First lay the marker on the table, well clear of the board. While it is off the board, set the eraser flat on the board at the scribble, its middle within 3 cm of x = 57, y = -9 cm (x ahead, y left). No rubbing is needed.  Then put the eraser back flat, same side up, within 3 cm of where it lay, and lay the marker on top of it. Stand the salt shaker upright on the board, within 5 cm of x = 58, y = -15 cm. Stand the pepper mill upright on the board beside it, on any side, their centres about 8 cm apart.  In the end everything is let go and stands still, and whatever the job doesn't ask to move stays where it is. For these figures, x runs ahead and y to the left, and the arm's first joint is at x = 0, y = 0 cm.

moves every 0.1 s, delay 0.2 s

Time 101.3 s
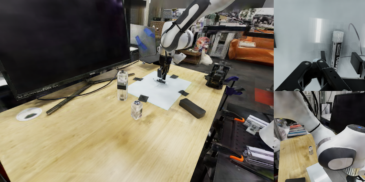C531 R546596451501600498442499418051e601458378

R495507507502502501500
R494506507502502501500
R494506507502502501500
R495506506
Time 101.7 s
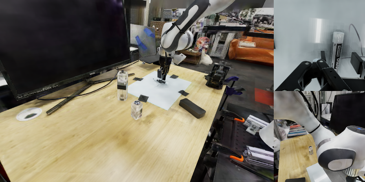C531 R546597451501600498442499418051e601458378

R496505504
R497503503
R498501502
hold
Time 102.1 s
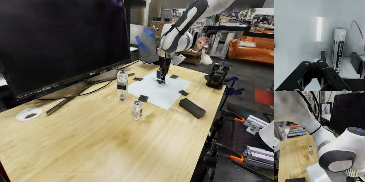C531 R545598453500600500441500419051e600459379

hold
hold
R502499499
R502499499
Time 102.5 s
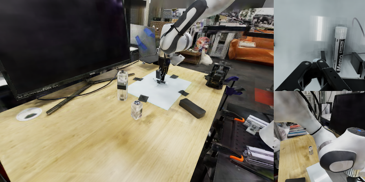C531 R544598453500600500440500420051e600460379

R502499499
R502499499
R502499499
R502499499
R502500499
R502501499
R502501499500500500460
R502501499500500500460
R502501499500500500460
R502501499500500500463
R502501499500500500473
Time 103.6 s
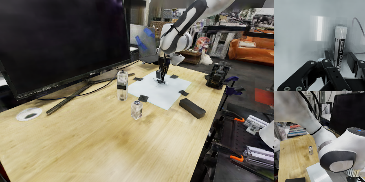C531 R544598453500600500440500420033e600460379

R502501499500500500483
R502501499500500500485
R502501499500500500485
R502501499500500500485
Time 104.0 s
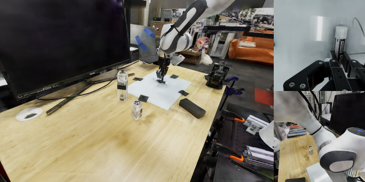C531 R544598453500600500440500420017e600460379

R502501499
R502501499
R502501499
R502501499
R501486494
R500472490
R498466477
R495462465500499500490
R494464454
R496472459
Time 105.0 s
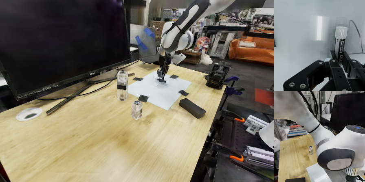C531 R545595451499600500440500420017e601457377

R497478457500498498490
R498483456
R497486452
R496488461
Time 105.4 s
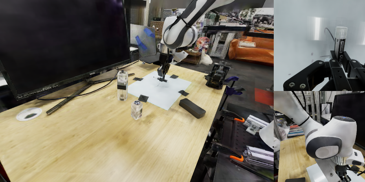C531 R543589439500600500442499419017e604451370

R495488460501498500490
R495489459
R494490455
R494491463
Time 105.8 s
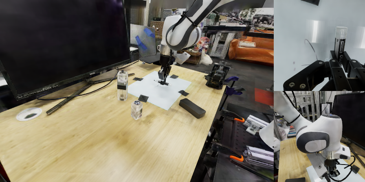C531 R542588427501600498443499418017e606447364

R495490461502499501490
R496490460502498501490
R497490456502498501490
R497490463
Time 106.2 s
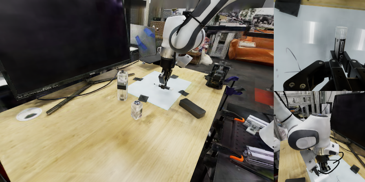C531 R541588414501600498444499417017e607444359

R498490462
R499490460502499501490
R499491456
R498490463
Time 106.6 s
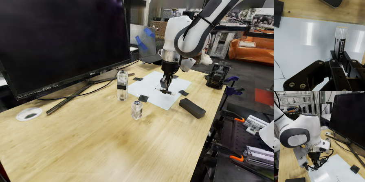C531 R541588402501600498445499416017e609442355

R499490462502498501490
R500490461502498501490
R501491456502498502490
R500491463
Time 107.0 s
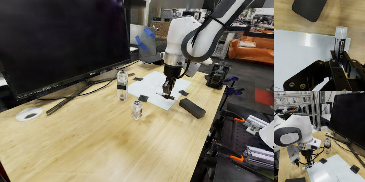C531 R541588391502600498447499416017e611440351

R501491462
R503491461502499501490
R503491457
R502491464
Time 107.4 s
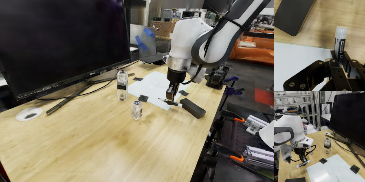C531 R542588378501600499448500414017e614438346

R501493462501499502490
R502496461
R503498457501499502490
R502504457
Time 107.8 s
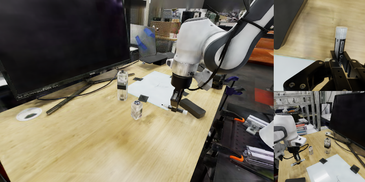C531 R544588366502600499449500414017e616437342

R501507461
R499508468
R497506479
R494509487
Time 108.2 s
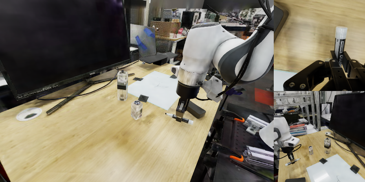C531 R546591354501600499450500413017e617436339

R493511492
R492513493
R491513494
R491512494
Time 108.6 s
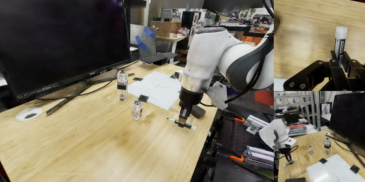C531 R548594349501600500450500413017e615437339

R490511496
R489510497
R489510499
R489508500
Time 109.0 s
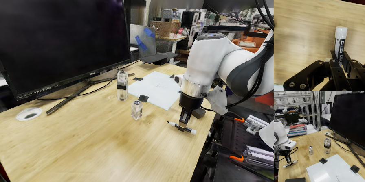C531 R549597348501600500450500413017e611438340

R488505500
R488503501
R487501501
R487500501
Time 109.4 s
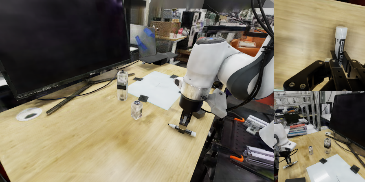C531 R549599347501600499450500413017e609439341

R487500501
R488501500
R492501500
R496501500
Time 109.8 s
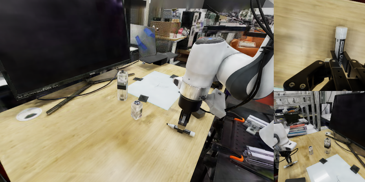C531 R547599348500600500450500413017e609439341

hold
hold
hold
hold
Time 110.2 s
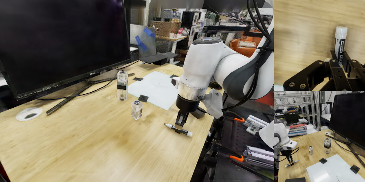C531 R545599348500600500450500413017e607440341

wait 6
R502500500500499499534
R502500500500499499534
R501500500500499500533
R499499500500499501524
R498499500500499501514
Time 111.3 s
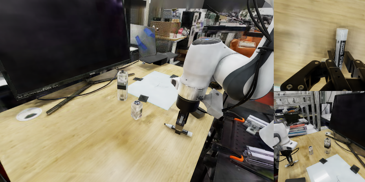C531 R546600348501600500450500413032e607440341

R498499500500499501505
hold
hold
hold
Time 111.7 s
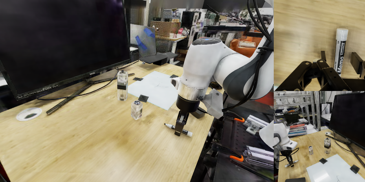C531 R546600348501600500450500413050e607440341

hold
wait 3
R501485501
R501470502
R510452513500508500514
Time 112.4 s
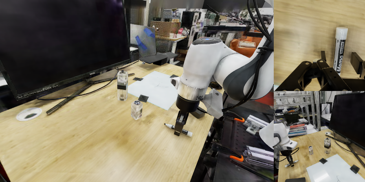C531 R546600348500600500451500413050e607440341

R520439524500516499514
R530446533500519499526
R538458537500519499516
R542472537500518499515
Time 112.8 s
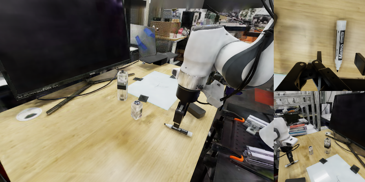C531 R545589352500600500444500417064e617436338

R536484527499514499507
R534492526499515499508
R534496527498516499509
R534498530498517499506
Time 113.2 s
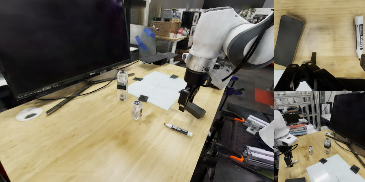C531 R554581363499600502432501427081e631433335

R534499531498518499500
R531499528499517499500
R527499523499515499500
R521499515499512500500
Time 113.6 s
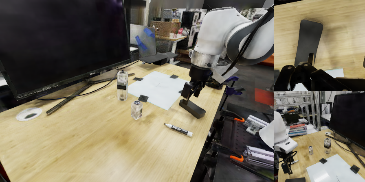C531 R561580371500600501424501435088e634433335

R518500511499509500500
R516501509499508500500
R514501509499507500500
R513501508500506500500
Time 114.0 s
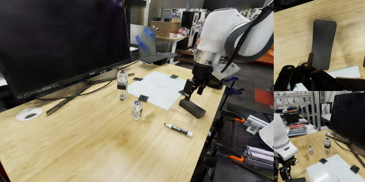C531 R567581378500600501417500444088e636433335

R512501508500505500500
R510501505500504500500
R509503505500503500500
R509505505
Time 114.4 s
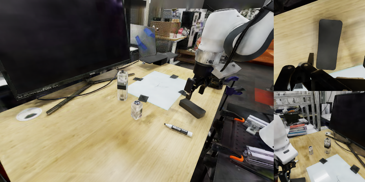C531 R569581381500600500415500447088e636433335

R510506506
R509506504
R507506503
R506505502
